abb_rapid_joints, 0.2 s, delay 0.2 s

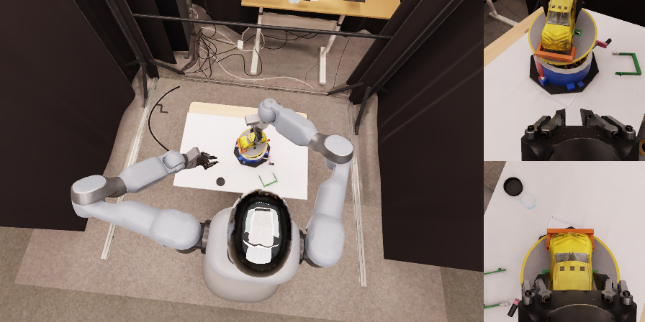R joints 21 76 -71 63 18 -25 -65, 537 22 176, -6 17 -98, 95 33 0, 66. L joints -17 -13 86 -110 -57 12 15, 398 203 161, 34 -54 -77, -85 -53 0, 23. Camera -1 42 1400, 31 2 -95, 10 -99 1
T_ROB_R: MoveAbsJ [20.9,75.8,-70.6,63.0,18.1,-25.1,-65.1], vmax, fine, tool0;
T_ROB_R: g_MoveTo 66.0;
T_ROB_L: MoveAbsJ [-16.6,-12.7,86.2,-109.5,-56.6,12.4,14.6], vmax, fine, tool0;
T_ROB_L: g_MoveTo 23.4;

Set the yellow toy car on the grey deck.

T_ROB_R: MoveAbsJ [20.2,76.1,-70.8,62.2,18.1,-24.3,-64.7], vmax, fine, tool0;
T_ROB_R: g_MoveTo 53.6;
T_ROB_L: g_MoveTo 24.5;
